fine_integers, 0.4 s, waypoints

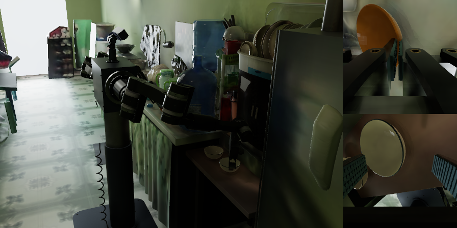R 516 -391 91, 23 45 -86, -43 -75 -50, 83. L 454 526 124, 37 -50 -78, -46 63 -62, 3. Camera -332 -1656 908, 35 87 -34, 93 -37 0
51634,-39064,9053,-25341,6719,-1567,8298,45392,52553,12431,-8610,26458,-9231,278

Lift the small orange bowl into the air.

51634,-39064,9053,-25328,6742,-1587,8436,45482,52563,15002,-8639,26471,-9237,0
